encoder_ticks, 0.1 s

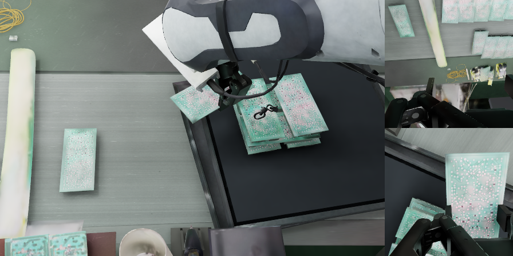R joints 22 13 1 -119 -1 132 76, 532 -83 177, 0 0 -100, 82 57 0, 57. L joints -1 -64 11 -160 8 126 2, 350 360 411, 50 0 -87, 1 100 1, 88. Camera -4 18 852, 56 -7 -82, -4 -100 6
2295,2192,2056,689,2040,3544,2916,57,2035,1317,2170,223,2134,3486,2073,88

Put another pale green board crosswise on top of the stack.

2265,2187,2013,696,2053,3531,3009,17,2035,1317,2170,223,2134,3486,2073,88
